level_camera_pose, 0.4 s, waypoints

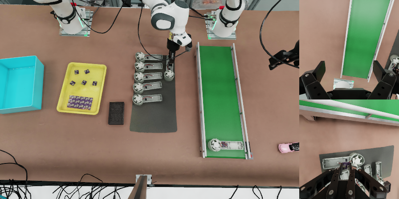R 135 961 568, -3 95 -31, -7 -31 -95, 28. L 491 574 326, 5 100 4, -99 6 -11, 88. Camera 1039, 1 95 32, 100 -1 0
R534740392497595469493469405028 L623643331505600504401506489088

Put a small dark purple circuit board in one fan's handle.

R534741392497596470493470405000 L623643331505600504401506489089
